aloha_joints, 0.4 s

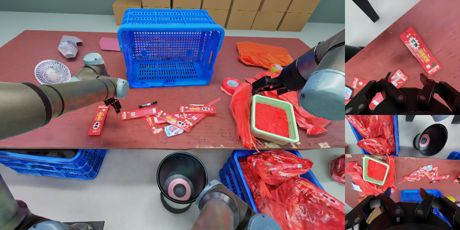R joints 46 -126 110 -96 -69 -41, 382 -359 427, 49 2 -87, -4 100 0, 88. L joints 75 -68 99 -122 -92 25, 608 278 96, 1 -3 -100, 63 77 -2, 88. Camera -15 -14 769, 65 -5 -76, -3 -100 4
[1.313, -1.194, 1.735, -2.134, -1.602, 0.443, 1.00, 0.801, -2.205, 1.917, -1.671, -1.213, -0.722, 1.00]

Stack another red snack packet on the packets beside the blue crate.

[1.194, -1.092, 1.635, -2.155, -1.616, 0.944, 1.00, 0.801, -2.205, 1.917, -1.671, -1.213, -0.722, 1.00]
